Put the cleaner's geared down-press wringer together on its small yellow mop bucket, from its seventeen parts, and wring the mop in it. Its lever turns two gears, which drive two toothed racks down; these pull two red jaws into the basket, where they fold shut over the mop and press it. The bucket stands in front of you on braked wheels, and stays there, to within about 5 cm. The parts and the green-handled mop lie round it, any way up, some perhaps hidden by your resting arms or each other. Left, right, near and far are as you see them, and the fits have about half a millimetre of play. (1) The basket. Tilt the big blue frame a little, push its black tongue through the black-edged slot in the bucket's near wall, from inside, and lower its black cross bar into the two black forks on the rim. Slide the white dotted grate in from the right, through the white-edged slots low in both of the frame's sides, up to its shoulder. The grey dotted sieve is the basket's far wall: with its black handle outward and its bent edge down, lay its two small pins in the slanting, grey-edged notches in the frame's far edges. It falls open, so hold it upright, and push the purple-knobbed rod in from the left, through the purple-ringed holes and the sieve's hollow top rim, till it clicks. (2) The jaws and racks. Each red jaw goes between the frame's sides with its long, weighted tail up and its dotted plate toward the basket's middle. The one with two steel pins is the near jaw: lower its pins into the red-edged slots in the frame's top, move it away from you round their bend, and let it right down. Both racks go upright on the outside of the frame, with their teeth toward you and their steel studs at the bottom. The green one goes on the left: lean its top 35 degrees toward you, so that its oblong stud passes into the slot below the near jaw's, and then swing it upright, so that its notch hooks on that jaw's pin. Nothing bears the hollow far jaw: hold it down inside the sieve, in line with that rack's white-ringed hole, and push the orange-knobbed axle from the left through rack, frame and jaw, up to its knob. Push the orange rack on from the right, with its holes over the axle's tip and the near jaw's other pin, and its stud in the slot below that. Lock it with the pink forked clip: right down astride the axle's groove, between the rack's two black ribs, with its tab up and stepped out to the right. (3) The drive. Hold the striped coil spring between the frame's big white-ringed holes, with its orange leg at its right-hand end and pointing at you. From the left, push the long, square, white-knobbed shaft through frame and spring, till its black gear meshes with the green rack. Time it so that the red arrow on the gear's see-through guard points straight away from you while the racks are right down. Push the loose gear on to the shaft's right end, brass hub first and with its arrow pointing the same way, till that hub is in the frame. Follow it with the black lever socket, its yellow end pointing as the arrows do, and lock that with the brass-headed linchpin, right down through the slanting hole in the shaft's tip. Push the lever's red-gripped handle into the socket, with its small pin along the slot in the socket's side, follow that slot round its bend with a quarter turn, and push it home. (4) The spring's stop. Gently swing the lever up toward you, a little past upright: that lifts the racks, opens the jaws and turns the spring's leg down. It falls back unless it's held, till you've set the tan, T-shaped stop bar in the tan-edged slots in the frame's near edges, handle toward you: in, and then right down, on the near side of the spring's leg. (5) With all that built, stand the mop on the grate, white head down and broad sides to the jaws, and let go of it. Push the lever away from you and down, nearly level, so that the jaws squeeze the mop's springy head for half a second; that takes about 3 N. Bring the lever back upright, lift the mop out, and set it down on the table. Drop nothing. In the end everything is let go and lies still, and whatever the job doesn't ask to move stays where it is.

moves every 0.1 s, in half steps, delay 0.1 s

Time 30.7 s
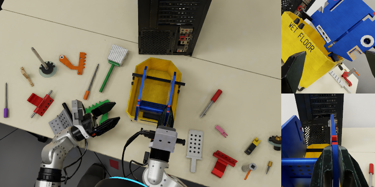C570 R518684308520499598598502480006e538705240 L483703311586478546520432430082e435710246

R493512496494498500495
R493512496494498500495
R494514502490496501495
R495516505486496502495
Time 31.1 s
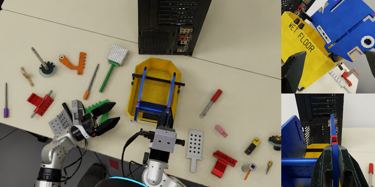C570 R518684308520500598598502480006e537706241 L483703311586478546520432430082e435710246

R496518507482496503495
R496520509480498502495
R496524509477496500495e495494520
R494530510475496499495e495494518
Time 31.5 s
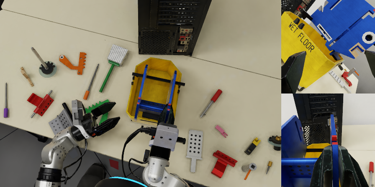C570 R518682309521504598598504479006e536705243 L483703311586478546520432430082e435710246

R494532508479496500495
R495534504483496499495
R496530499486498496495
R499522498491500498495
